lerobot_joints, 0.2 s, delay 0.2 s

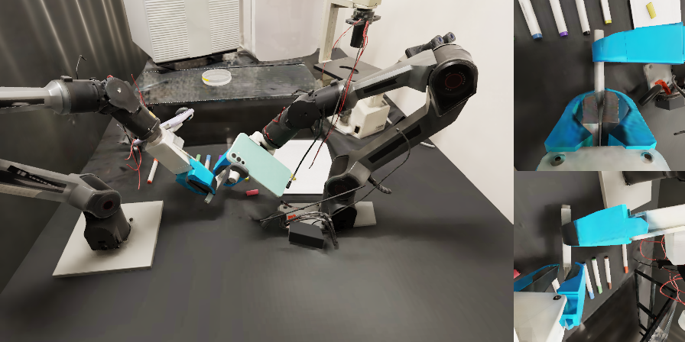R joints 67 56 -21 7 20 33, 123 6 56, 25 62 -75, 31 68 67, 26. L joints -45 51 -28 -29 50 120, 69 36 63, 2 -56 -83, -33 -79 52, 10. Camera -499 -22 569, 78 -8 -62, -11 -99 -1
{"right_j1.pos": 67.3, "right_j2.pos": 56.0, "right_j3.pos": -20.5, "right_j4.pos": 7.2, "right_j5.pos": 20.0, "right_j6.pos": 33.3, "right_grip.pos": 19, "left_j1.pos": -44.9, "left_j2.pos": 50.9, "left_j3.pos": -28.1, "left_j4.pos": -29.4, "left_j5.pos": 49.9, "left_j6.pos": 120.2, "left_grip.pos": 7}

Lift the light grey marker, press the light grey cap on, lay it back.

{"right_j1.pos": 36.9, "right_j2.pos": 47.0, "right_j3.pos": -29.0, "right_j4.pos": 20.1, "right_j5.pos": 53.4, "right_j6.pos": -4.5, "right_grip.pos": 19, "left_j1.pos": -37.1, "left_j2.pos": 54.2, "left_j3.pos": -33.0, "left_j4.pos": -22.3, "left_j5.pos": 56.3, "left_j6.pos": 119.8, "left_grip.pos": 0}
